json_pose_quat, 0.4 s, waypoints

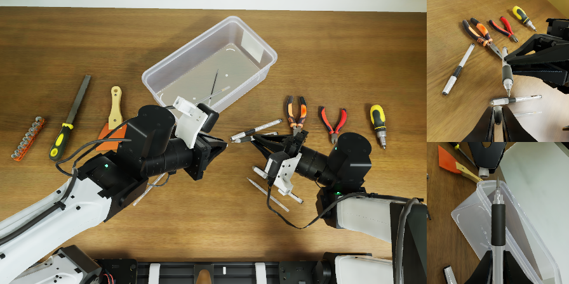R 276 -104 140, 49 86 -15, 60 -21 77, 10. L 253 -22 167, 37 -79 -50, -68 -59 43, 7. Camera 39 -1 747, 36 -1 -93, 1 -100 1
{"right": {"position": [0.276, -0.104, 0.140], "rotation": [0.053, -0.427, -0.628, -0.649], "gripper": 0.010}, "left": {"position": [0.253, -0.022, 0.167], "rotation": [0.368, 0.825, -0.263, 0.339], "gripper": 0.007}}

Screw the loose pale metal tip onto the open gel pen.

{"right": {"gripper": 0.000}, "left": {"position": [0.252, -0.029, 0.177], "rotation": [0.380, 0.819, -0.262, 0.340], "gripper": 0.000}}
